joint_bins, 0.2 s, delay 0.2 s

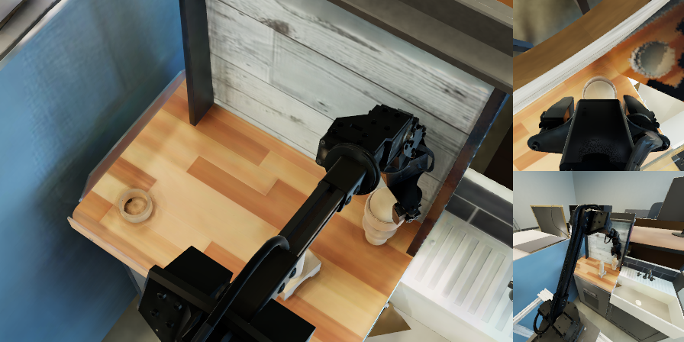R joints 2 35 -13 -8 58 37, 439 -4 130, 18 -12 -98, -52 -86 1, 56. Camera 83 -78 844, 36 26 -90, 59 -81 0

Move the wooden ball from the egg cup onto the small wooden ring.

127 131 131 127 122 129 255
